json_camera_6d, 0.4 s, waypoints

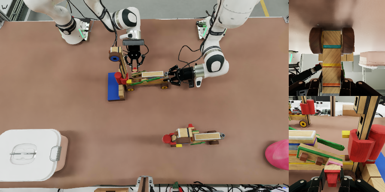R -60 -167 952, 3 99 17, -100 4 -5, 31. L 128 -115 933, -96 14 24, 5 93 -36, 32. Camera 933, -2 -35 -94
{"right": {"position": [-0.060, -0.167, 0.952], "rotation": [0.052, 0.166, -0.985, -0.998, 0.035, -0.047], "gripper": 0.031}, "left": {"position": [0.128, -0.115, 0.933], "rotation": [0.277, 0.332, 0.902, 0.050, 0.932, -0.359], "gripper": 0.032}}

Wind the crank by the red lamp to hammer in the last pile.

{"right": {"position": [-0.064, -0.177, 0.922], "rotation": [0.040, 0.160, -0.986, -0.998, 0.063, -0.030], "gripper": 0.000}, "left": {"position": [0.132, -0.115, 0.935], "rotation": [0.282, 0.324, 0.903, 0.054, 0.934, -0.352], "gripper": 0.000}}
